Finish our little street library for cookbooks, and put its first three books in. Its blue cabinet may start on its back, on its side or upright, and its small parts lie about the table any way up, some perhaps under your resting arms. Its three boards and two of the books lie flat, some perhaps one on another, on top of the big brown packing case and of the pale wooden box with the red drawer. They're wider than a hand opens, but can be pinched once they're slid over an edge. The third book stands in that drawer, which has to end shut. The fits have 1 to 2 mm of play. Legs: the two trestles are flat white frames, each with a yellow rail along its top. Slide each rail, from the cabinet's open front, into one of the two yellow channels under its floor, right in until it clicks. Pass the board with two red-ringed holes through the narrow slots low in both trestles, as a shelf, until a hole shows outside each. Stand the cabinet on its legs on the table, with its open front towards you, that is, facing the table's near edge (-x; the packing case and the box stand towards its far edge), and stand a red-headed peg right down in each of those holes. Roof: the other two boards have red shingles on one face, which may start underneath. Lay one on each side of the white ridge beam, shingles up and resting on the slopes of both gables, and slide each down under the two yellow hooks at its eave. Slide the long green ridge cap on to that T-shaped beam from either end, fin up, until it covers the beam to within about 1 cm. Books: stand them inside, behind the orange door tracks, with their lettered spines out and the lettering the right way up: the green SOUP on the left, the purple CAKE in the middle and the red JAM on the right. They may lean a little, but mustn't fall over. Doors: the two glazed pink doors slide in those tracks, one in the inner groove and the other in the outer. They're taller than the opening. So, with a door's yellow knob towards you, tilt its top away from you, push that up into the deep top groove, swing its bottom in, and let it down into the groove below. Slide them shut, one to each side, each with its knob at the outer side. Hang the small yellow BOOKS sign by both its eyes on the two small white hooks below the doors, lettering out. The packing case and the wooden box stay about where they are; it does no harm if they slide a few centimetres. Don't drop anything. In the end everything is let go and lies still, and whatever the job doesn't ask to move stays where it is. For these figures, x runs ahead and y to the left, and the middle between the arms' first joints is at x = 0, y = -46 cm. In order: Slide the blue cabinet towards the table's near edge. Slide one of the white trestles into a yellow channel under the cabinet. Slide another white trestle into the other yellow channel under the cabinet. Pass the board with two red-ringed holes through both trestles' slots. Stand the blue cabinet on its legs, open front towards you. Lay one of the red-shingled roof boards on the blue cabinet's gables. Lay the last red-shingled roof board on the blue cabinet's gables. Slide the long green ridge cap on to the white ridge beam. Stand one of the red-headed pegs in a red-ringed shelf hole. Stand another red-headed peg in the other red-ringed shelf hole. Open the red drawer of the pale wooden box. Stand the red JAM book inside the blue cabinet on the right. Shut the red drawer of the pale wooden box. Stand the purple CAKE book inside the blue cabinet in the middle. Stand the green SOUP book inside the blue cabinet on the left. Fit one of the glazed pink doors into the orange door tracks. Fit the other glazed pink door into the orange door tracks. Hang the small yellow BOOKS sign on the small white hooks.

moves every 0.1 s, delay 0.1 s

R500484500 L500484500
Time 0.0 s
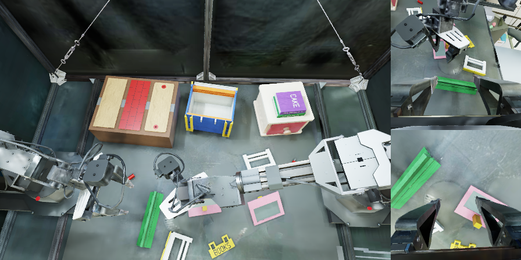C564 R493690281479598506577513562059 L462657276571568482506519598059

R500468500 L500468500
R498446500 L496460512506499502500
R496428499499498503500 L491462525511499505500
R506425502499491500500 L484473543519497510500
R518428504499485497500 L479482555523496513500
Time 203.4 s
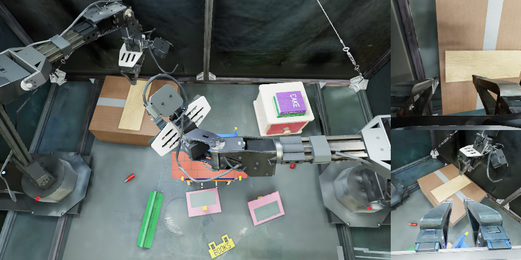C564 R481629327441544567571488570016 L453665377497598482510518598055

L502502496
L501502496
L501502496
L502505496
L502508496
L501509496
L502510496
L502512496
L501511496
L501510496
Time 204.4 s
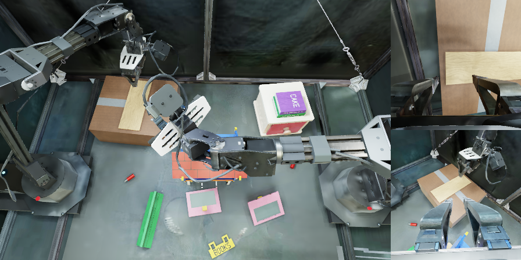C564 R481629327441544567571488570016 L453668377498598482510518598055

L501511496
L501511496
L501512496
L501512496
L501512496
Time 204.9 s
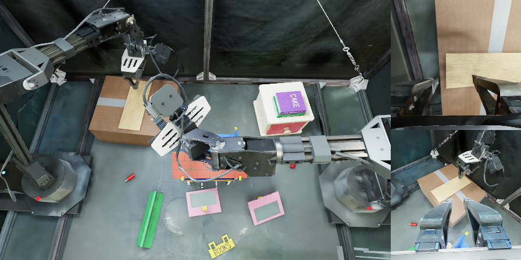C564 R481629327441544567571488570016 L453671377498598482510518598055

L501512496
L501512496
L501509496
L500500500500500500500
hold
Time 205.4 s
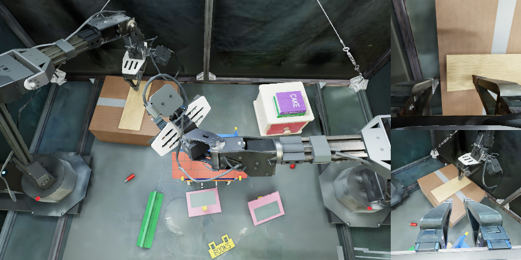C564 R481629327441544567571488570016 L453673377498598483510518598055

L499500499
hold
L499501495
L499501490
L499501485
L499502482
L500503481498501501500
L502502481
L502503480
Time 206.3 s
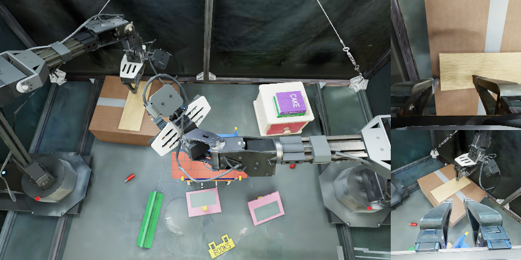C564 R481629327441544567571488570016 L452673373498599483511517598055

L502502480
L501503480497501500500
L501503480
L501503485
L501504485
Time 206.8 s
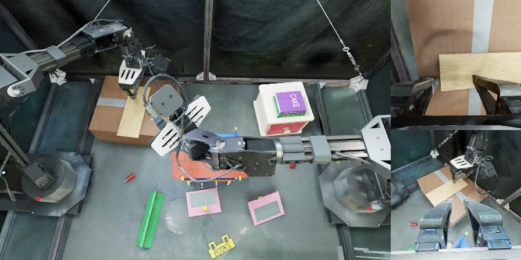C564 R481629327441544567571488570016 L452672367497598482511518598055

L500506485
L501506484
L501505484
L501504484
L501504483497501501500
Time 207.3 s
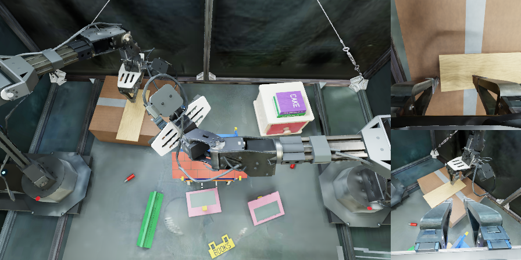C564 R481629327441544567571488570016 L452673364498599483511517598055

L501503487
L501504490
L501504492
L501504492
L501505492
L500500500500500500500
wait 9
L500489501
L500478502500501500500
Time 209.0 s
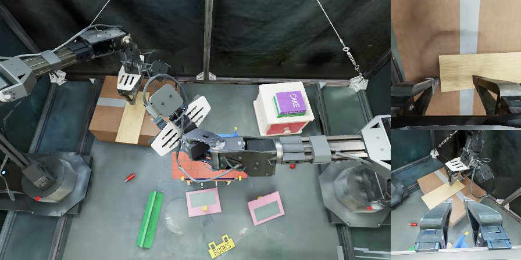C564 R481629327441544567571488570016 L452672363497598482512518598055

L496472491500507503500
L491470480500513505500
L485470465499521508500
L478472454499526511500
L469474449498530515493
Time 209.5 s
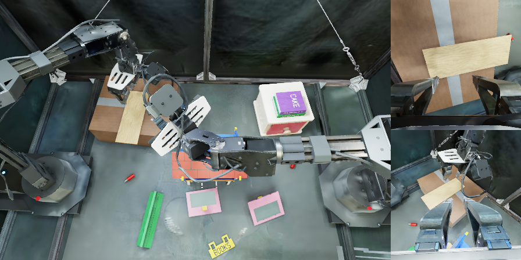C564 R481629327441544567571488570016 L447660353484597483531521593055

L465475447498532517493
L462478451497533518492
L461480456498533519500
L462485464498533520494
L463487470499533521500
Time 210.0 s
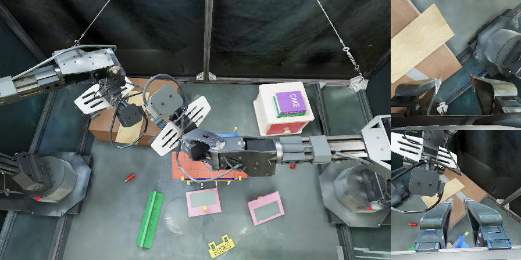C564 R481629327441544567571488570016 L431650332454589497565536567044

L467490477500532522495
L471492482500532523500
L477495488501532524494
L481496492502531524500
L488499496504531524494
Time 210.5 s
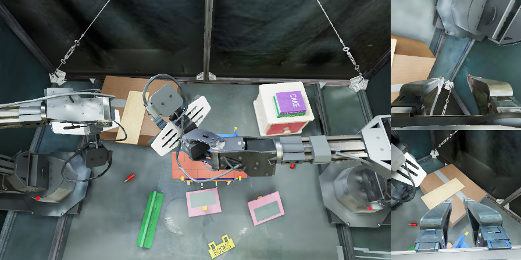C564 R481629327441544567571488570016 L421647325435572524575556535037

L494500499505531524500
L502502500506532524494
L507504501507532524500
L514507500508532524495
L519509500510531523500
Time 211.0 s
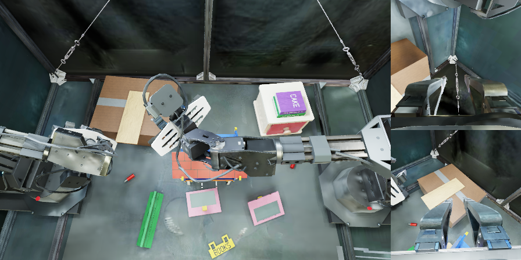C564 R481629327441544567571488570016 L421647324437547561563577506028

L524513498510531523500
L527516495510532523500
L530521492511532523500
L532525489511533523500
L532531486511532523500
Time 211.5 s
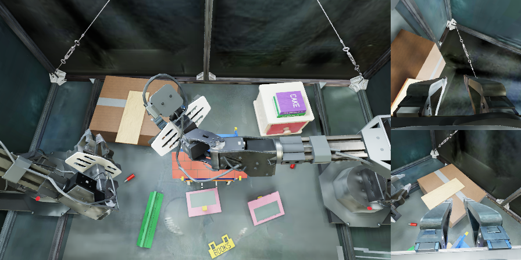C564 R481629327441544567571488570016 L434655320468517593534594494026

L531536484511532524500
L528543483511531524500
L526549483511531525500
L515533490508520517500
L504515498505509509500
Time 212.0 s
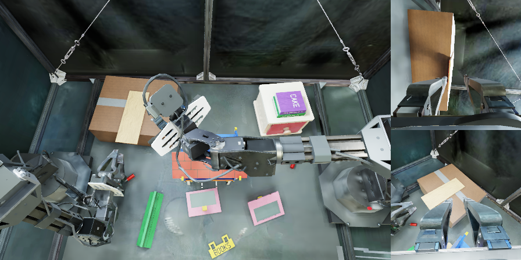C564 R481629327441544567571488570016 L446671312507501600505600498026

L498502503503502504500
L497500504502500503500
L496499504502500503500
L496499504502500503500
L496499504503500503500
L496499504502500503500
L496499504502500503500
L496498504503500503500
L497498504503500503500
L497498504502500503500
L496498504502499503500
L497498504502500503500
L496498504503500503500
L496498504503499503500
L496498504503499503500
L496498504502500503500
L496498504502500503500
L497499504502500503500
L496499504502500503500
L496498504502499503500
L496498504502499502500
L497498504502500502500
L497498503502500502500
L495498503503500503515
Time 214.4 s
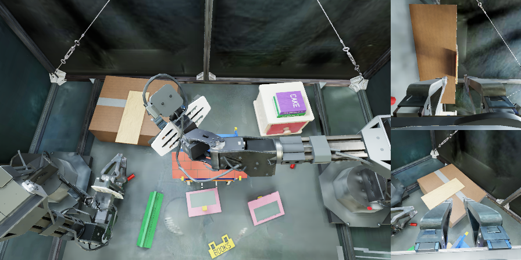C564 R481629327441544567571488570016 L447674312512500599501600500026

L494498502503500503515
L495498502502500503509
L496498502503500503500
L496498503503499503500
L496498503502499503500
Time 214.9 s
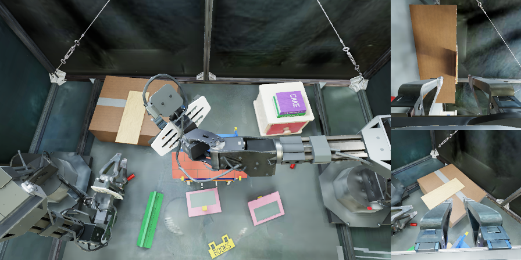C564 R481629327441544567571488570016 L447674311512500599501600500041

L496498503502500503500
L496498503502500503500
L496498504502500503500
L497498503502500503500
L497498503502500503500
L496499503502500503500
L496499503502500503500
L497498503502500503500
L497498503502500503500
L497498503502500503500
L497498503502500502500
L496498503502500502500
L496498503502500502500
L497498503502500503500
L497498503502500503500
L497498503502500502500
L496498503502500502500
L497498503502500503500
L497498503502500503500
L497498503502500502500
L497498503502500502500
L498498513502499503500
L500497522503499503500
L500497528503498503500
L499497527502498503500
L498498523502499502500
L497498515
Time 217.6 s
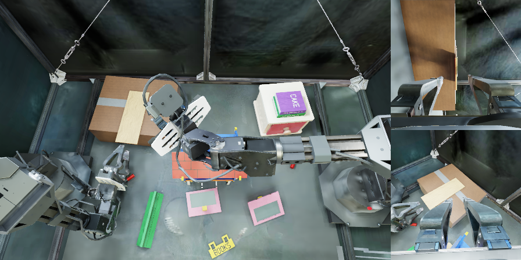C564 R481629327441544567571488570016 L449674319511500599500600500041

L497498513
L496498513502499502500
L496498513
L496498513
L496498513
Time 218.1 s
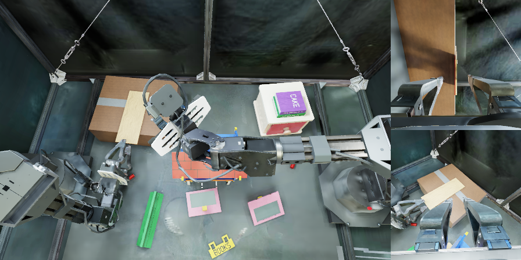C564 R481629327441544567571488570016 L449673322511499599500600501041

L496498513
L495498511
L495498508
L495498505501499503500
L495498504
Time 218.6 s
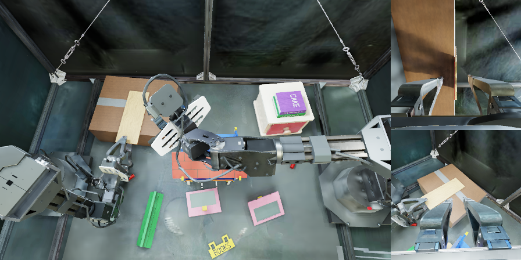C564 R481629327441544567571488570016 L449673325511499599500600501041

L495498504501499503500
L495499504502499503500
L494499504502499503500
L494499504502499503500
L495499505502499503500
L495499504502500503500
L494499504502499503500
L494499504502499503500
L495499504502499503500
L495499504502500503500
L495499504502499503500
L494499504502499503500
L495499504502499503500
L495499504502499503500
L495499504502500503500
L495499504502499503500
L495499504502499503500
L495499504502499503500
L495499504502499503500
L495499504502499503500
L495499504502499503500
L495499504502499503500
L495499504502499503460
L495499504502499503460
